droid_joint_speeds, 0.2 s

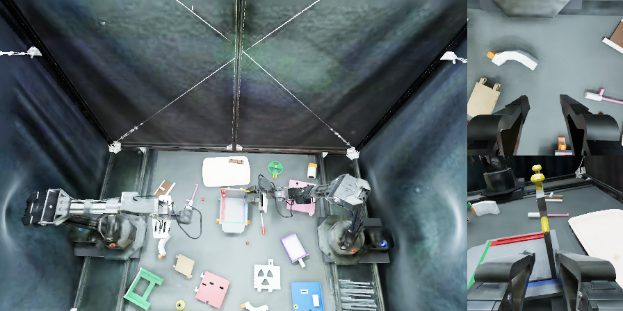R joints -36 18 48 -42 -52 25, 166 -42 77, 4 94 -34, 99 -9 -14, 23. L joints 5 -25 37 0 77 5, 25 259 171, 0 1 -100, 100 0 0, 34. Camera -212 12 1254, 44 -1 -90, 2 -100 2

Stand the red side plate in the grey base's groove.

[-0.01, -0.02, 0.02, -0.01, -0.01, 0.00, 0.63, 0.00, 0.00, 0.00, 0.00, 0.00, 0.00, 0.46]
